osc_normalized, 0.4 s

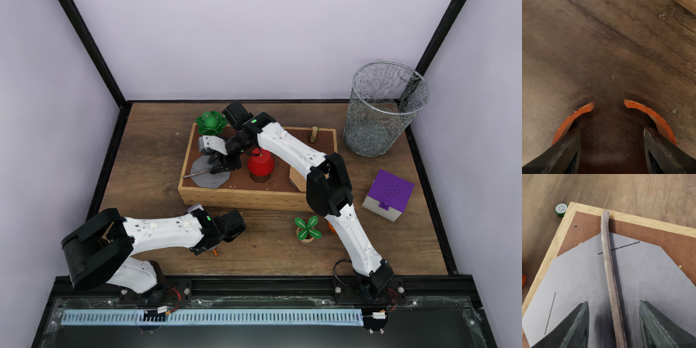R 347 153 138, -16 70 -69, 98 22 0, 33. L 165 181 20, 38 23 -90, 53 -85 1, 43. Camera -177 4 938, 53 0 -85, -1 -100 0

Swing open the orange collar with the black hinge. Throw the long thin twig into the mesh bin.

[-0.003, -0.001, -0.002, -0.007, 0.003, 0.000, 1.00, 0.002, 0.000, -0.001, 0.004, 0.011, 0.005, -0.19]
